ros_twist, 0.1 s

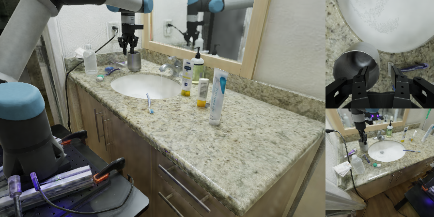R 673 407 119, -5 0 -100, -100 0 5, 38. Camera -92 -575 379, 66 60 -46, 68 -73 2

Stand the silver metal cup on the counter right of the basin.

twist: {linear: {x: 0.002, y: 0.002, z: -0.015}, angular: {x: 0.00, y: 0.00, z: 0.00}}
gripper: {position: 0.038}
